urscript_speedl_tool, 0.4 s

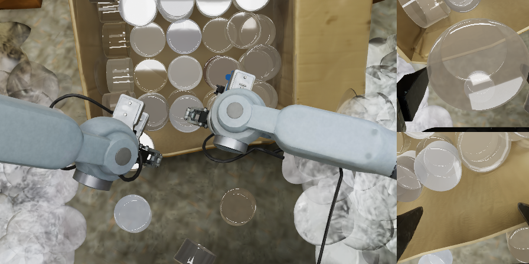R 33 958 354, -12 95 29, 94 20 -27, 101. L -142 901 279, -2 96 29, 94 12 -33, 93. Camera 1195, 0 94 33, 100 0 0

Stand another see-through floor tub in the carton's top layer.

speedl(in_tool([-0.087, 0.074, -0.042, -0.05, -0.05, -0.33]), a=5) # right
rq_move(0) # right
speedl(in_tool([0.111, -0.022, 0.034, 0.05, 0.16, 0.04]), a=5) # left
rq_move(64) # left
